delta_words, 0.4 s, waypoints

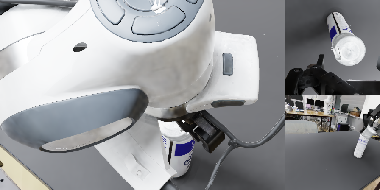R 47 507 297, 13 95 30, -68 -13 72, 88. Camera 739, 0 84 54, 100 0 0

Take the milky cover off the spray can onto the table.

R right 1 down 15 away 3 tipnear 1
